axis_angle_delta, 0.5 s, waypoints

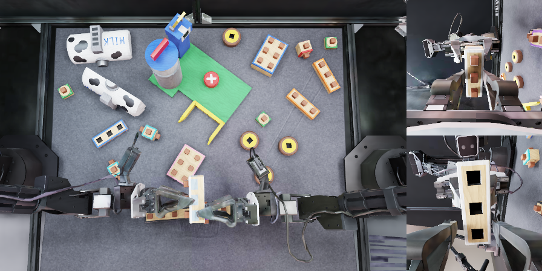R -77 -6 180, -2 100 -1, 2 -1 -100, 42. L -54 20 179, 4 -100 -2, 8 3 -100, 31. Camera 2 -9 844, 12 0 -99, 0 -100 0

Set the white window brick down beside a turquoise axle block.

right position: 0.1 -1.0 0.5; rotation: 0.99 0.10 -0.13 0.6; gripper: 4.5
left position: 0.0 -0.1 0.9; rotation: -1.00 -0.02 -0.01 1.5; gripper: 0.0
